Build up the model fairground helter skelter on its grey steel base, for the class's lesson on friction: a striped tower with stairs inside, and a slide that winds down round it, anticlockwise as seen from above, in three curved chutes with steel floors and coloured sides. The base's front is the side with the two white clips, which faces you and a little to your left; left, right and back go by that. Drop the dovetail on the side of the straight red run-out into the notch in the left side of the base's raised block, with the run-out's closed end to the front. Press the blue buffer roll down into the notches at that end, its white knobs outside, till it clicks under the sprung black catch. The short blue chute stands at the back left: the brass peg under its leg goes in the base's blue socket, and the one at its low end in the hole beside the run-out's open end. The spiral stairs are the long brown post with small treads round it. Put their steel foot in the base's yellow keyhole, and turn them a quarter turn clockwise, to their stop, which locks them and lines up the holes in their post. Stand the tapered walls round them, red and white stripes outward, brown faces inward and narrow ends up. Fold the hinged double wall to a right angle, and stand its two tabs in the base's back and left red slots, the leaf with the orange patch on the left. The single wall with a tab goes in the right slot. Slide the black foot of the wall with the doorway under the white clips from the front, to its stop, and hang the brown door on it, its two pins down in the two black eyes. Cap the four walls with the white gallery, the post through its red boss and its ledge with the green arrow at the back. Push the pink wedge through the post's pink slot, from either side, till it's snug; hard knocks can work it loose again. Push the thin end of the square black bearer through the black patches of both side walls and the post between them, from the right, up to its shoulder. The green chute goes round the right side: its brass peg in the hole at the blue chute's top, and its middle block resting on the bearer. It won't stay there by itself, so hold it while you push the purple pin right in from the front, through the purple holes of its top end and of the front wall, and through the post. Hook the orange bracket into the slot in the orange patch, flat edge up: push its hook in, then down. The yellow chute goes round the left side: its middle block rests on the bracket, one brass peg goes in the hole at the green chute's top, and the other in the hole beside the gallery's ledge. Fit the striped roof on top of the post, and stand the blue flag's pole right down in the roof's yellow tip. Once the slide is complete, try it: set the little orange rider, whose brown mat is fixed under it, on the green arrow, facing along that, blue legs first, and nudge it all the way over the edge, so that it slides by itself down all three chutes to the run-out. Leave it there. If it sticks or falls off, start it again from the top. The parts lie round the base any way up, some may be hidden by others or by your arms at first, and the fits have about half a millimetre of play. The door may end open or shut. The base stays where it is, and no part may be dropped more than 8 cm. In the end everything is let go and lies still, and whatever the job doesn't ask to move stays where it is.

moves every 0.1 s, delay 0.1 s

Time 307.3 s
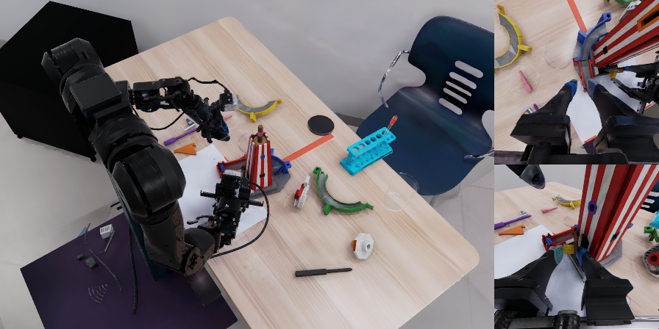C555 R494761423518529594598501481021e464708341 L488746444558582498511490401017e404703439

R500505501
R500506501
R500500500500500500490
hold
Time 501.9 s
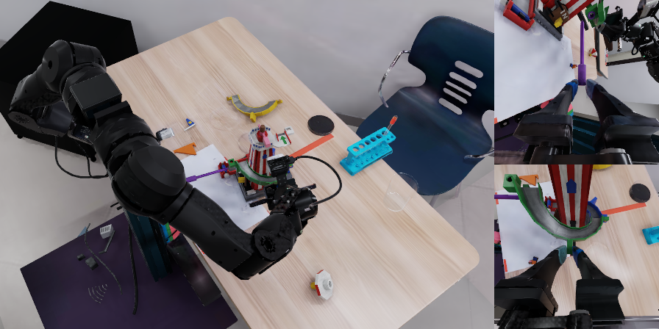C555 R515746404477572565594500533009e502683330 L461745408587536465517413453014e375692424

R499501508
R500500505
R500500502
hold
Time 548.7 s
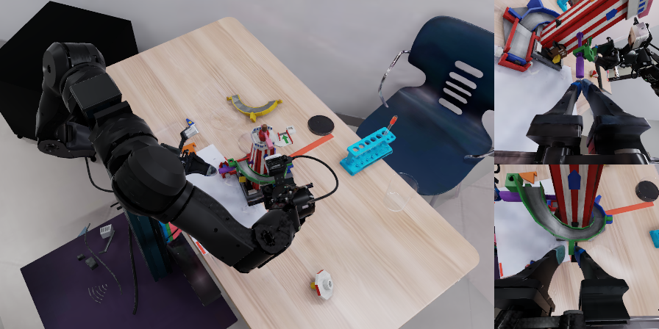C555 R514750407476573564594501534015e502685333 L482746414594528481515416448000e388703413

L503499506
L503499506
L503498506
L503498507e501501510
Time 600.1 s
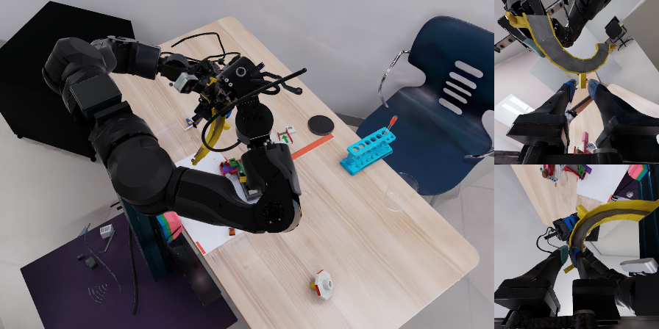C555 R486670409480580557424524439004e511648331 L486685406523476406442574467021e422686460

L494508528
L494510530500497502500
L494511527500496503500
L493516523498492507500
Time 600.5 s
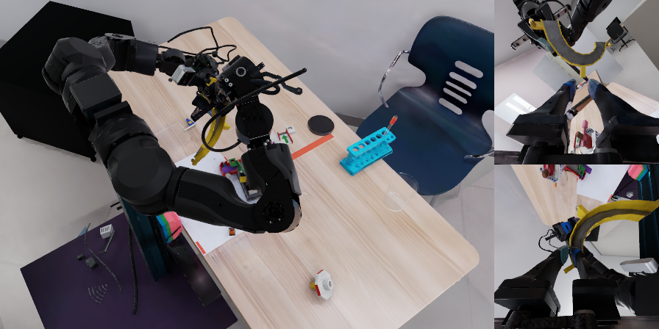C555 R486670409480580557424524439004e511648331 L484687415524474406443574465021e420685461

L493521520495488511500
R505496503500502504497 L491525518493486513500
R509492506500505508497 L491526517493486514500
R513488511500508513497 L491526517493486514500
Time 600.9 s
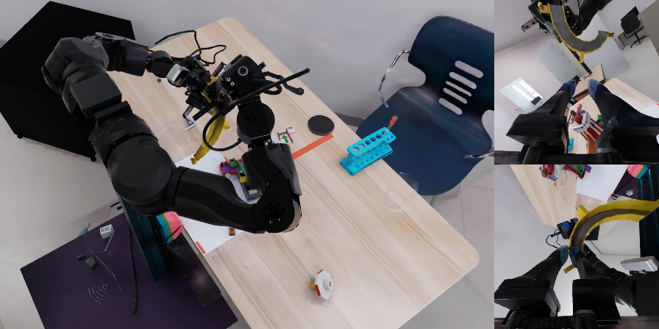C555 R487669410478579558423522440004e511648332 L482693423541472413440564452021e413685461

R513487514500508516497 L490525517493486513500
R511490514500509519497 L490525516494487513500
R509493514500508520497 L490526516494487513500
R505496514501507520497 L490525517493486513500
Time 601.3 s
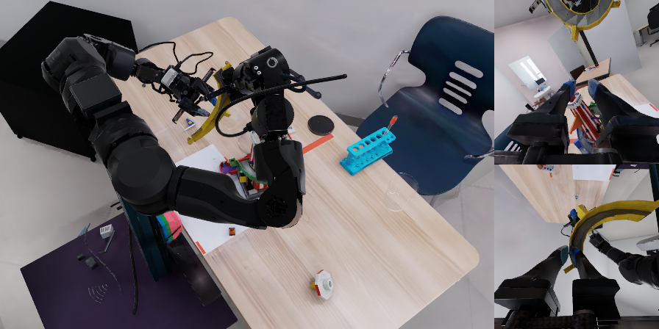C555 R491664414468573561414504449004e512649334 L480702429560473425441549436021e405685460

R504497515501507520497 L490526517493486514500
R502499514500506520497 L489526516493487514500
R502500515500505520497e503516510 L489525516494487513500
R501502515500506520497e503518510 L490525516494487513500
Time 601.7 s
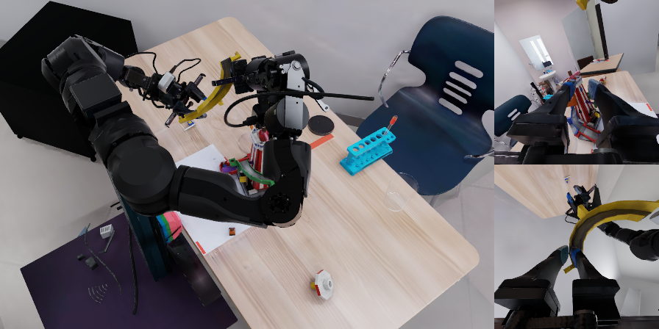C555 R492663420455562565412481457004e512652336 L477710436577477440448533421021e399685458

R500501515501506521497 L490525516493487513500
R500502516501506521497 L489525516493487513500
R501503516501506520497 L489526515494487514500
R501505516501506520497 L489525516494487514500
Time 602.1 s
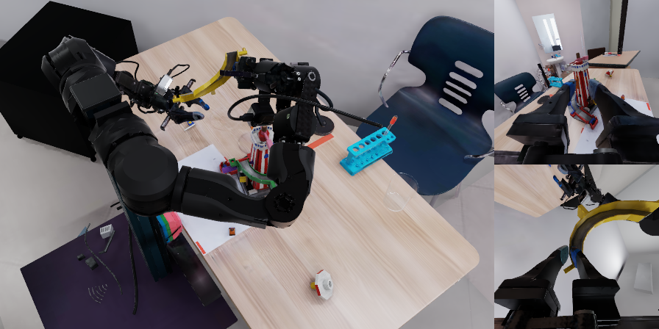C555 R492664425445547569417457463003e513658339 L475719442589486457459517410021e395685457

R501506516501507520497 L489524515493487513500
R500508516500507520497 L490522513494488511500
R499508515500506520497e497521507 L490520511495490510500
R499508515500507520497e497522507 L492515509496492508500
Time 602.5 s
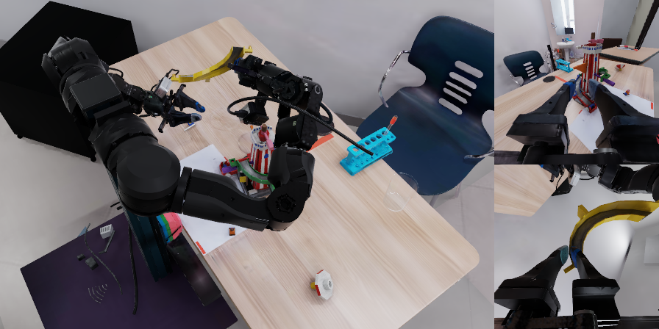C555 R493667431441531575429437470003e513663341 L472727448596497473474504404021e392684456

R500507516501507521497 L494512508497494507500
R499507515501507520497 L495509506498495505500
R499509515500508520497 L495508505498496504500e494501496
R497509514500508520497 L496505503499498503500e495502496
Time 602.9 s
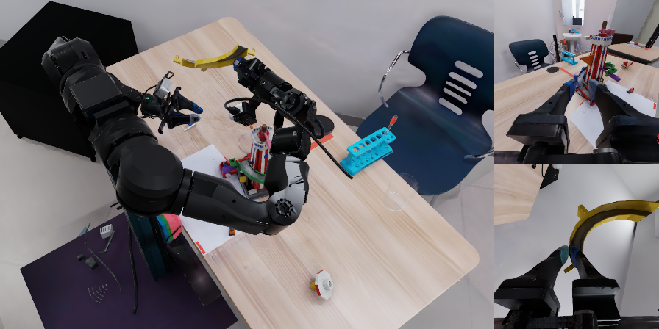C555 R492670437443514581446419476003e511671343 L471731452598504481481499402021e391684455

R495510513500507519497 L497503500
R495510513500507519497 L498503498
R493509512500506520497 L499502498
R492508511500506520497 L499502499
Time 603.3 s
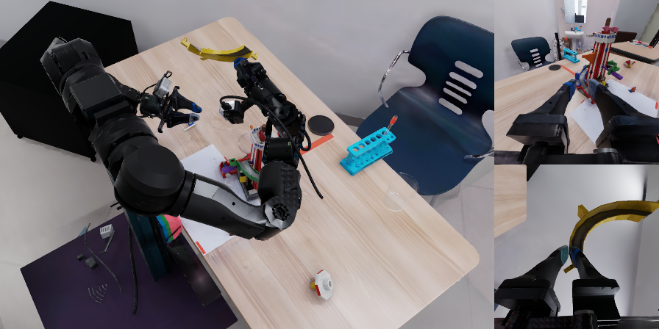C555 R492674443451500587467408482003e509677344 L470731452598505483483499401021e390684454

R491508510499507519497 L499502499
R490506509499507519497
R488505508500506519497
R488504508501506520497
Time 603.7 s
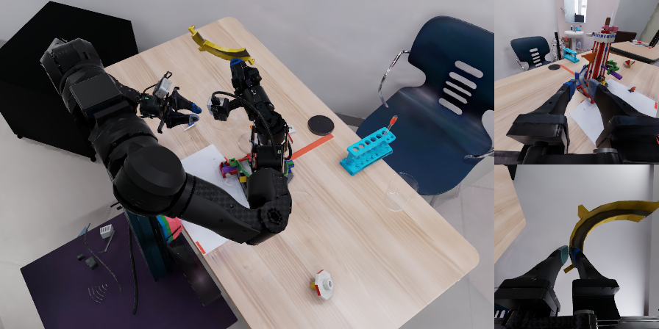C555 R490677447463490592490402485003e505684345 L470732452598506483483498402021e390684454

R488503507500506520497e484521503
R488500505500506520497
R489496504501506520497
R489494503501506519497
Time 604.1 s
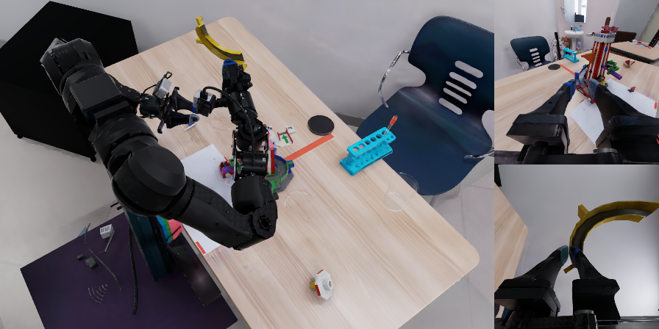C555 R486679450476482595516402486003e500691346 L470732452598506483483498402021e390684454

R489493502501506519497
R490490500501506520497
R491489499501506520497
R492486498502505520497
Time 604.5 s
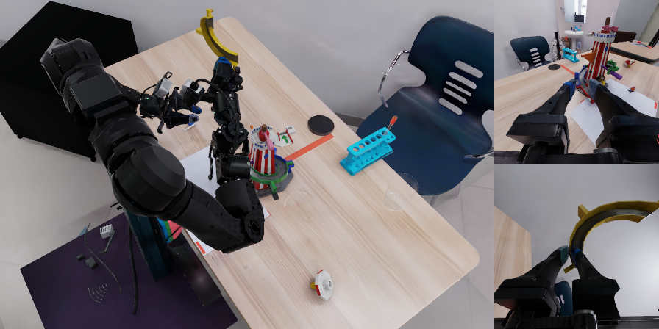C555 R483678451491479597539410484003e495696346 L470732452598506483483498402021e390684454

R493485497503505520497
R497483495503505520497
R498483494502505520497
R501482493502506519497e481511503
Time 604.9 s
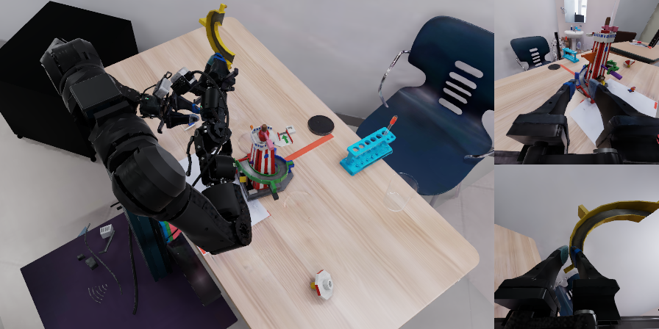C555 R482674450505477597561424479003e489700347 L470732452598506483483498402021e390684454

R502483492502505519497e480511504
R506488492501505520497
R508492492500505520497
R511499493499505520497
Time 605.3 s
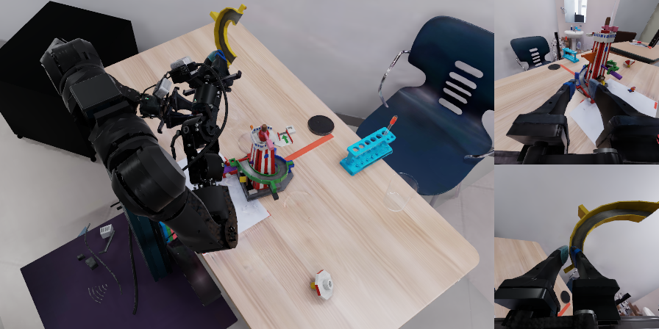C555 R484670447518481596577442474003e483704349 L470732452598506483483498402021e390684454

R512504494498505519498
R513516497495505518498
R512523499493504517497
R511532500491504515498
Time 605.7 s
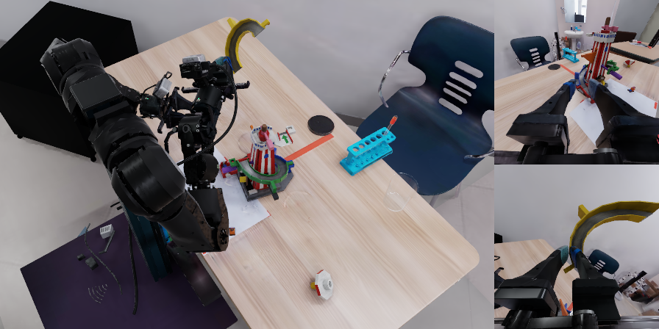C555 R488674445528493596588462471003e478706349 L470732452598506483483498402021e390684454

R509535500491503513498
R505527500493502510498
R504527499493501508498
R504532499493501509498
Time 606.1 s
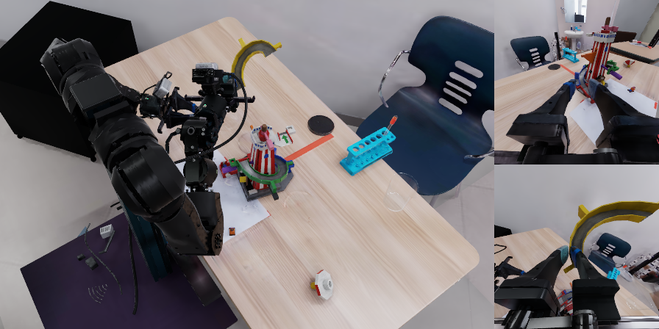C555 R491686445531510595593474473003e475707347 L470732452598506483483498402021e390684454

R504531499493501508498
R502532498492501508498
R502534498492501508498
R502533498492501508498
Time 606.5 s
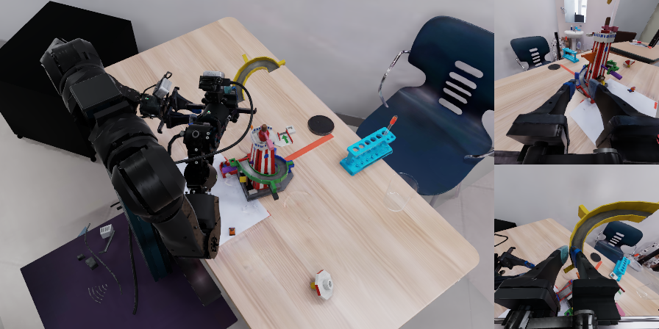C555 R491698445529522593595483474003e474707346 L470732452598506483483498402021e390684454

R501535496491500508498
R500536495491500508498
R500535495492500507498e491502497
R499535494492500507498e491502497
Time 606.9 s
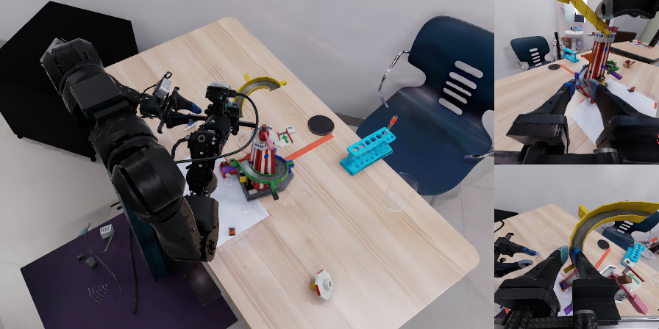C555 R491712444526537589597491476003e472708345 L470732452598506483483498402021e390684454

R499535493492501508498
R497532494493500507498
R501525489495500505498
R504517485497500503498
